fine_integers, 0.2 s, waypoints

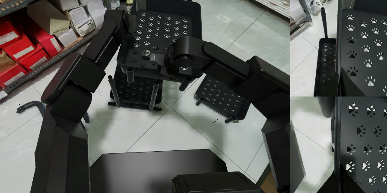R 462 -10 473, 21 29 -93, 97 -18 16, 3. L 709 108 485, 66 -21 -72, -18 -98 13, 3. Camera 131 85 951, 43 -6 -90, -6 -100 4
46191,-1036,47306,-22865,-19441,-5402,339,70893,10844,48471,27516,-1848,10695,253

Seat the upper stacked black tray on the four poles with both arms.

49215,3736,47823,-23013,-19587,-5345,0,73653,16353,48817,27616,-1461,10758,0
